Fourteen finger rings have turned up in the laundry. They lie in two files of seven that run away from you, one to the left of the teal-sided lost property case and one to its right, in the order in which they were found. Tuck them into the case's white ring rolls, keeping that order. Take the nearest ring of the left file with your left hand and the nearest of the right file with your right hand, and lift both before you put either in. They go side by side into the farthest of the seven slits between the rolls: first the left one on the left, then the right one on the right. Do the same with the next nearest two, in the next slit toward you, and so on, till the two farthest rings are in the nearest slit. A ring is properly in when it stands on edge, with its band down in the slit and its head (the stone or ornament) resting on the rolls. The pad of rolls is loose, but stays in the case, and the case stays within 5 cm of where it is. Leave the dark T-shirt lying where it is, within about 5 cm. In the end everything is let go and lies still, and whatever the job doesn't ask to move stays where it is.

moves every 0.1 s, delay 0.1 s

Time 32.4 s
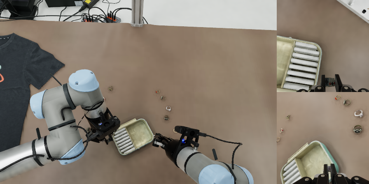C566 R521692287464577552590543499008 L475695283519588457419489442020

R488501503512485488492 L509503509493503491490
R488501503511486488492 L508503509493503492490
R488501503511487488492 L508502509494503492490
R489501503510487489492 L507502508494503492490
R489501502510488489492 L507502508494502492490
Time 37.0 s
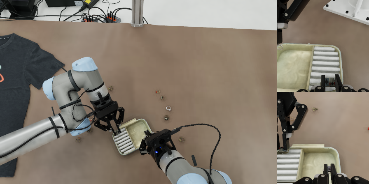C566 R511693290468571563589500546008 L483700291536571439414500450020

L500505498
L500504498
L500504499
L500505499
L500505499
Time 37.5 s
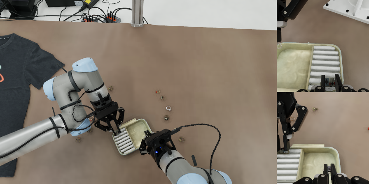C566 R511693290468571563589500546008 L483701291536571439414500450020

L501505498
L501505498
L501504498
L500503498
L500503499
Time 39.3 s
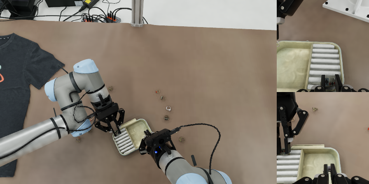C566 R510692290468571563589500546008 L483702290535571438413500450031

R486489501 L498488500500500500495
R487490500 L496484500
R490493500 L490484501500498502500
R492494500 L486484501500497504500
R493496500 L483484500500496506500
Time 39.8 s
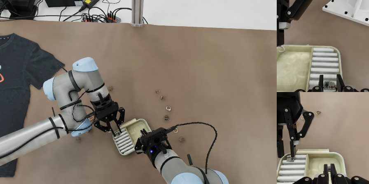C566 R507690290468571563589500546008 L482698290535571438413499450025

R494497500 L481485500499495507500
R494497500 L480485500499494508500
R494498500 L479485500499494508500
R495498499 L482488500499495507500
R495499499 L482488500499494507500
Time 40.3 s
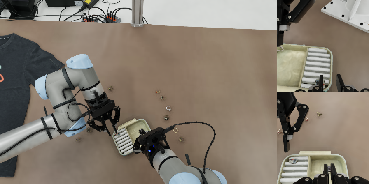C566 R505689290468571563589500546008 L477693290533572439416493446025

R495500499 L481488500499494508500
R494500499 L480488500499493509500
R494501499 L478487500499492510500
R494501499 L480489500499493509500
R493501499 L479491500499490512500
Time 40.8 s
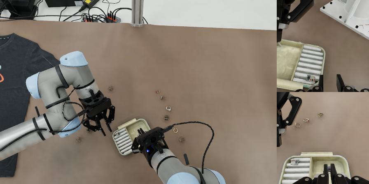C566 R504689290468571563589500546008 L472689289530574440421485441025

R491502500 L479493500499488516500
R490503500 L477496500499485519500
R488503500 L476498500499483521500
R488504500 L475501500499482522500
R488505499 L474504500499481523500
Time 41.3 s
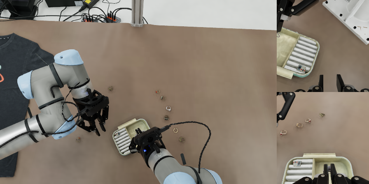C566 R501689291468571563589500546008 L466687289525578443433472431025

R488505499 L475508500500480523500
R488506499 L476511500500480523500
R488506499 L477513499501480522500
R488506500 L478514498501480522500
R488506500 L478515498501480522500
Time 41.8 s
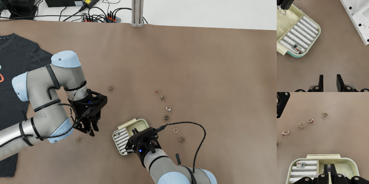C566 R498691291468571563589500546008 L459690289517583448457458420025

R488506500 L478515498502479522500
R488506499 L478516499502479521500
R488506499 L478516499502479521500
R488506499 L478516499503479521500
R488506499 L479515499503479520500
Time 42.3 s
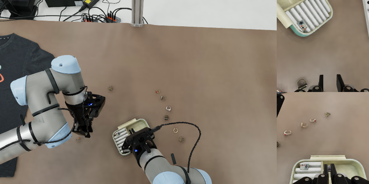C566 R495693291468571563589500546008 L453694288509587452485453413025

R490505499 L483512499503484516500
R491504499 L484511499503484515500
R491504499 L485511499503485514500
R492504499 L486510499503486513500
R492504499 L486510499503486512500
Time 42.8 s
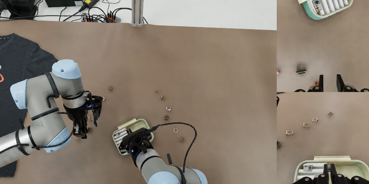C566 R493694291468571563589500546008 L449697288502589455508455411025

R492503500 L487510499503487512500
R492503500 L487510499503488511500
R493503500 L488509499503489510500
R494503499 L489508499503490509500
R494503499 L490507499502490508500
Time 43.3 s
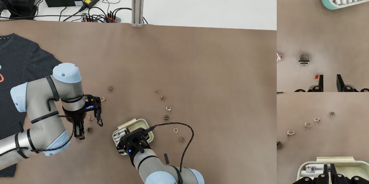C566 R491695291468571563589500546008 L445699288498591458524460412025

R495502499 L491507500502491507500
R495502499 L491506500502492507500
R495502499 L492506500502493506500
R495502499 L492506500502493506500
R496501499 L494505499502494505500
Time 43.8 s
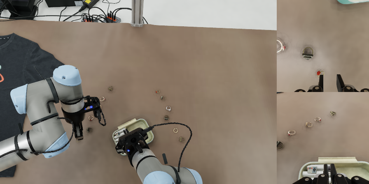C566 R490696291468571563589500546008 L443701288495591460534464413025

R496501499 L494505499502495505500
R496501499 L494504499502495504500
R496501499 L494504500501496504500
R496501499 L495504500501496504500
R497501499 L495504500501496504500
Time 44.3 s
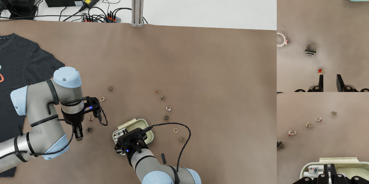C566 R489696291468571563589500546008 L442702287493592461539466414025

R497501499 L495504500501496503500
R497501499 L495504500501496503500
R497501499 L495504500502496503500
R497501499 L495505500502496504500
R497501499 L495505500502496504500
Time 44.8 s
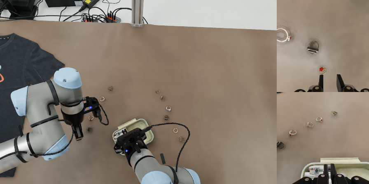C566 R488697291468571563589500546008 L441702287491592461544469416025

R497501499 L495504500502496504500
R498501500 L495504500501496503500
L496503500501497502500
L497502500
L498502500
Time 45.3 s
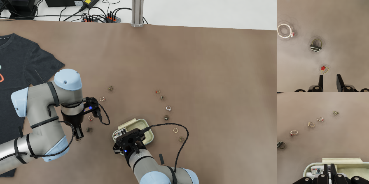C566 R487697291468571563589500546008 L440703287490592462548471417025

L498502500
L498502500
L498501500
L499501500
hold
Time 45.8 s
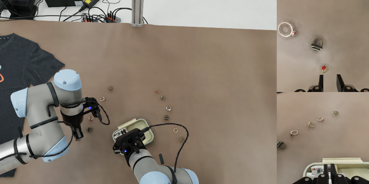C566 R487697291468571563589500546008 L440703287490592463548472417025

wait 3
R500501501
R500502502
R499502503
R499503503
R498503503
R498502503
R498503503
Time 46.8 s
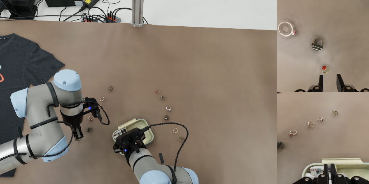C566 R487698292468571563589500546008 L439703287490592463548472417025

R498502503
R498503503500499501492
R498503503
R498503503
R498503502
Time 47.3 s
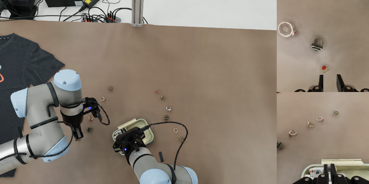C566 R487699293467571563589500546008 L440703287490592463548472417025

R498503501
R498503501
R499504501
R499504500
R499504500
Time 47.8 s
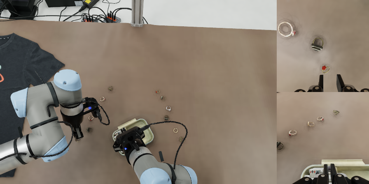C566 R487700293467571563589501546008 L440703287490592463548472417025

R499504500
R499503500
R499503500
R499503500
R499504500
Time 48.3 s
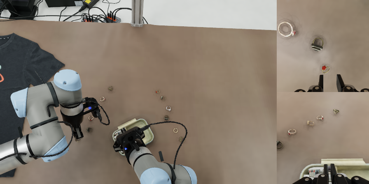C566 R487700293467571563589501546008 L440703287490592463548472417025

R499504500
R498504500
R498504500
R498504500
R499503499
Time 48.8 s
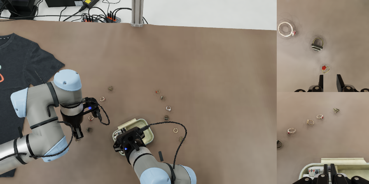C566 R487702293467571563589501546008 L440703287490592463548472417025

R499502499
hold
hold
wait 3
R499500499500500500514 L500500500500499501500
R499500500500500500506 L500500500499498502500
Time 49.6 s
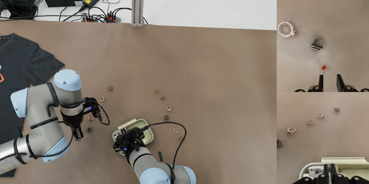C566 R487702293467571563589501546008 L440703287490592463548472417025

R500500500500500500506 L500501500499497503500
R500500500500500500506 L500501500499496503500
R502495500 L500500500500496503500
R503489500 L500500500500496503500
R504484500 L500500500500497503500
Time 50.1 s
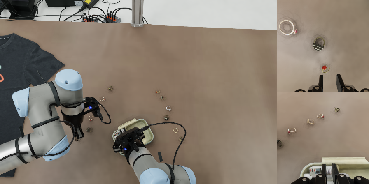C566 R486702293467570563589501546014 L439704287488592462552473419025

R508482500500499498517 L500500500500497503500
R512482500499499497517 L501500500500498502500
R516482500499499496517
R518483500498499496517 L501500500500499502500
R520483499498498495507
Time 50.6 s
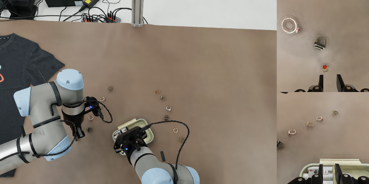C566 R489697292468572562588499547031 L439704287487591461555474420025

R520483499498498495500 L500500500500499502500
R517485499498498496500
R517485500498499496500
R518485500498499496500 L500501500500499501500
R519485500498499496500
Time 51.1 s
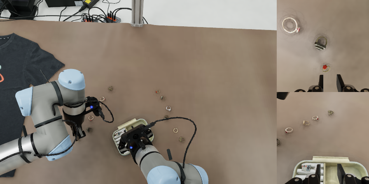C566 R494692292470574560587496549031 L439704287486591461556475421025

R520485499498498496500
R521484499498498496500 L500500500500498501500
R521484499498498496500
R521484499498498496500
R521485499498498495500
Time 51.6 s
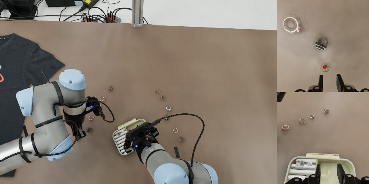C566 R500688291472577558586494550031 L439704287485591461557476422025

R521485499498498494500 L500500500500498501500
R521485499497498494500
R521485499497497493500 L500500500500498502500
R518487500497498494500
R519489499496497492500 L500500500500498502500
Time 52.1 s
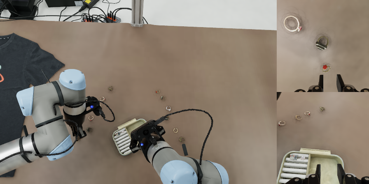C566 R506684291476580555584490553031 L439704287485591461559476423025

R520491499495496491500 L500501500500498503500
R522493499494495489500 L500501500500497503500
R524496498493494487500 L500501500500496504500
R525499498492493487500 L500501499500496504500
R525502498492493486500 L500501499500496504500
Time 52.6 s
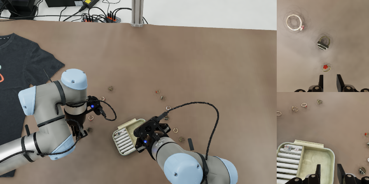C566 R512682290482585549580484557031 L439704287483590460563478425025

R524505498492493486500 L500501499500496504500
R522508498491493486500 L500501500500496504500
R521510498491493487500 L500501500500496504500
R521511499491493487500 L500501500500496504500
R521511499491493487500 L500501500500496504500
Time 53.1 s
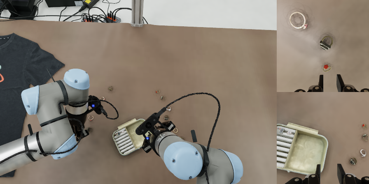C566 R518684289491591540573478565031 L439704287481589459567481428025

R521513499491493487500 L500501499500496504500
R521513498490493487500 L500501499500497504500
R521513498490492487500 L500501499500497504500
R521513498490492488500 L500501500500497504500
R521513498490492488500 L500501500500496504500
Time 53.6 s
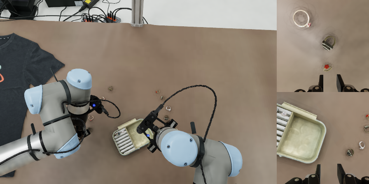C566 R524688288501595531564476573031 L439704287479588459571485431025

R521514499490492488500 L500501500500496504500
R521514499490492488500 L500501500500496504500
R521514499489492488500 L500500499500496504500
R522513499489493488500 L500500499500496504500
R522513498489493489500 L500500499500496504500
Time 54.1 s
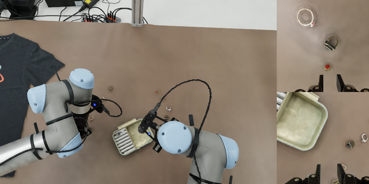C566 R530693288511597521555476580031 L439705287477587457574488434025

R521513498489493489500 L500501499500496504500
R521513498488492489500 L500501500500496503500
R521513498488492489500 L500501500501497503500
R521513499488492489500 L500501500501497504500
R521512499488493490500 L500501500501497504500
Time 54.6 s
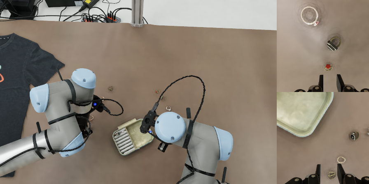C566 R536697287521597511545480587031 L439705287475587457578491438025

R516509499491494492500 L500501499500497503500
R515509499491495493500 L500501499500497503500
R514508499492495493500 L500501499500497502500
R513508499492495494500 L500500499500498502500
R513508500492495494500 L500500499500498502500
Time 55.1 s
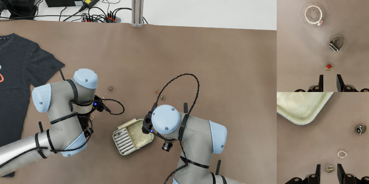C566 R541700286529596503538486591031 L439705287473586456580494440025

R513507500493496494500
R512507500493496495500 L500501500500498502500
R511506500494497495500
R510505500494497496500 L500501500500498502500
R509505500494497496500
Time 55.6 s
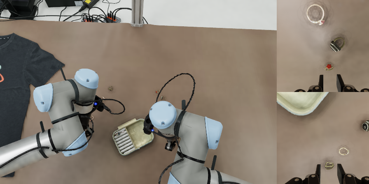C566 R544702286534594497534490594031 L439705287472585456581496442025

R509504500495497497500
R508504500495497497500 L500500500501499501500
R508504500496498497500
R507503500496498497500 L500500500501499501500
R506502500497499498500
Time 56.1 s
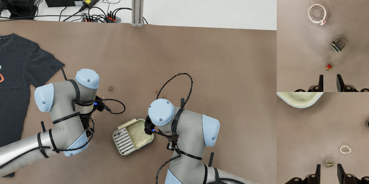C566 R547704286538592494530494595031 L439705287472585456582498443025

R505502501497499498500
R505502501497499498500 L500500500500499501500
R504502501497499498500
R504502501497499498500
R504502501498499498500
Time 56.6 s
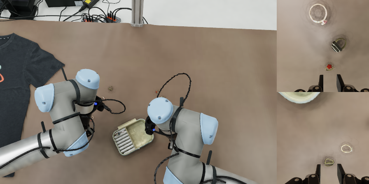C566 R548704286540591492529496596031 L439705287471585456583499444025

R505502500498499499500
R505502500498499499500 L500500500500499501500
R505501500498499499500
R505502500497499498500
R505502501497499498500
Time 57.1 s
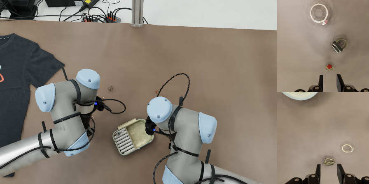C566 R549705285541591490528498596031 L439705287471585455583499445025

R504502501497499498500
R504501501
R503500501
R502500501
hold
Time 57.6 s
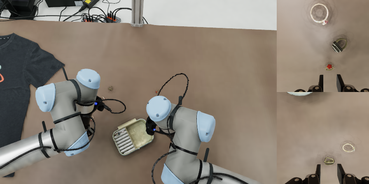C566 R550706285543590488527500596031 L439705287471585455583500445025

hold
hold
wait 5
R500503500 L500503501500498501487
R500505500 L501506502500497501487
R500507500 L501508502500495501487
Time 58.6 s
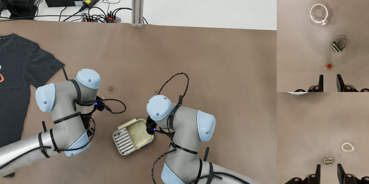C566 R550706286543590488527500596031 L439705287471585455584500445025

R500509499500501500500 L502509503500495501490
R500509499 L502509503500495501492
R500509498 L502508503500495500500
R500508498 L502507503500495500500
R500507498 L501506502500497500500
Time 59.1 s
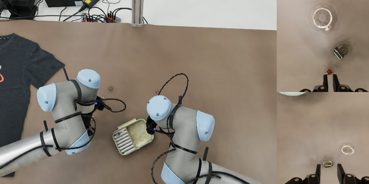C566 R550708286543590488528500596031 L440708287473584454586500449013

R500507498 L501506502
R500507498 L500506502
R500507498 L500505501
R500506498 L500505501
R500506498 L500504501
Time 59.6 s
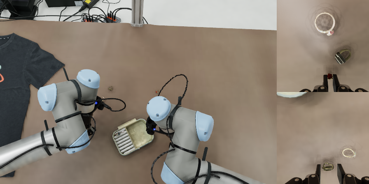C566 R550710286543590488528500596031 L440710288473584454587500450013

R500506498 L500505500
R500505499 L500504500
R500504499 L500503499
R500503499 L500502498
R500502498 L499502497
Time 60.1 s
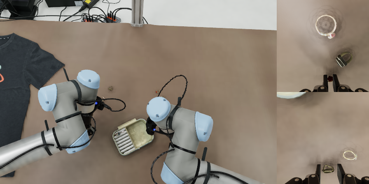C566 R550711286543590488528500596031 L440711288473585454587500450013

R500502498 L498501496
R500501498 L498501496
L497501496
L498501497
L498501498
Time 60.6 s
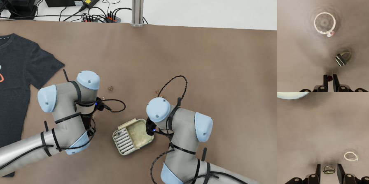C566 R550711286543590488528500596031 L440711287474585454587500451013

L499501498
hold
hold
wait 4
R499500501500501500469 L499500500500500500488
R499500501500501500469 L499500500500500500488
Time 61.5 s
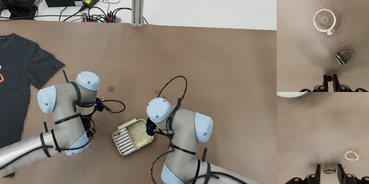C566 R550711285543590488528500596031 L439711287473584453587500451013

R499500501500501500469 L500500500500500500488
hold
R500500501500500500479 L500500501500500500490
R500500500500500500481 L500500500500499500491
R501500500500500500481 L500500500500499500491
